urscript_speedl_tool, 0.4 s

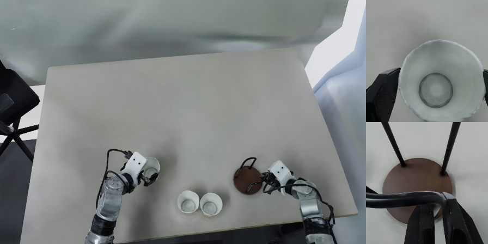R 255 970 301, -56 64 53, 68 -1 73, 6. L -128 913 318, 48 64 59, 78 0 -63, 71. Camera 1042, -2 88 47, 100 2 0

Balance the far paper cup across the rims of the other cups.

speedl(in_tool([0.000, 0.000, 0.000, 0.00, 0.00, 0.00]), a=5) # right
rq_move(255) # right
speedl(in_tool([0.013, 0.019, -0.007, -0.03, 0.00, 0.04]), a=5) # left
rq_move(40) # left
